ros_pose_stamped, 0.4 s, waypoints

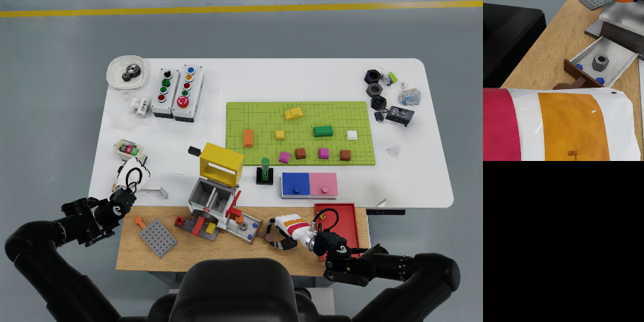R 290 -93 25, -27 80 -54, 95 32 0, 25, tips -71 112 181, -80 167 200, -69 120 145, -87 120 134, -108 124 127. L 447 352 45, -4 33 -94, 94 -31 -15, 34, tips -1 139 171, 4 197 183, 17 144 132, 32 153 122, 53 161 116. Camera 19 -29 1207, 41 2 -91, 2 -100 -2
right_pose: {position: {x: 0.2901, y: -0.0928, z: 0.0251}, orientation: {x: -0.511, y: -0.712, z: -0.280, w: 0.392}}
right_gripper: {position: 0.0250}
right_thumb: {thumb_x: -0.0708, thumb_y: 0.1117, thumb_z: 0.1811}
right_index: {index_x: -0.0799, index_y: 0.1666, index_z: 0.2002}
right_middle: {middle_x: -0.0692, middle_y: 0.1199, middle_z: 0.1446}
right_ring: {ring_x: -0.0872, ring_y: 0.1196, ring_z: 0.1343}
right_little: {little_x: -0.1080, little_y: 0.1243, little_z: 0.1266}
left_pose: {position: {x: 0.4465, y: 0.3518, z: 0.0454}, orientation: {x: -0.804, y: -0.570, z: -0.080, w: 0.148}}
left_gripper: {position: 0.0343}
left_thumb: {thumb_x: -0.0009, thumb_y: 0.1386, thumb_z: 0.1714}
left_index: {index_x: 0.0042, index_y: 0.1966, index_z: 0.1833}
left_middle: {middle_x: 0.0166, middle_y: 0.1437, middle_z: 0.1318}
left_ring: {ring_x: 0.0323, ring_y: 0.1527, ring_z: 0.1224}
left_little: {little_x: 0.0531, little_y: 0.1613, little_z: 0.1161}

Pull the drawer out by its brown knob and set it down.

right_pose: {position: {x: 0.2901, y: -0.0903, z: 0.0237}, orientation: {x: -0.512, y: -0.711, z: -0.280, w: 0.392}}
right_gripper: {position: 0.0138}
right_thumb: {thumb_x: -0.0708, thumb_y: 0.1116, thumb_z: 0.1811}
left_pose: {position: {x: 0.4466, y: 0.3518, z: 0.0455}, orientation: {x: -0.805, y: -0.570, z: -0.079, w: 0.148}}
left_gripper: {position: 0.0376}
left_thumb: {thumb_x: -0.0009, thumb_y: 0.1393, thumb_z: 0.1712}
left_index: {index_x: 0.0042, index_y: 0.1964, index_z: 0.1833}
left_ring: {ring_x: 0.0323, ring_y: 0.1527, ring_z: 0.1223}
